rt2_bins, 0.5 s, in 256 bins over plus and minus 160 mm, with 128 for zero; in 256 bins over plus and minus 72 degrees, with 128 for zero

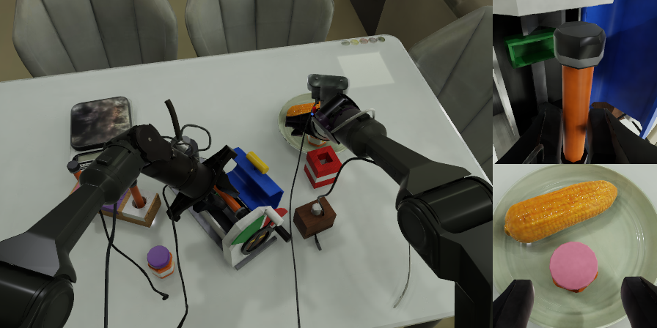R 544 -245 83, 57 -18 -80, -29 -96 1, 60. L 392 -16 107, 0 -58 -81, 41 -74 53, 15. Camera 13 7 743, 57 -9 -82, -16 -99 0

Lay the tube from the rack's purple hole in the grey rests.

0 128 128 128 128 128 128 97 128 128 117 128 128 128 255
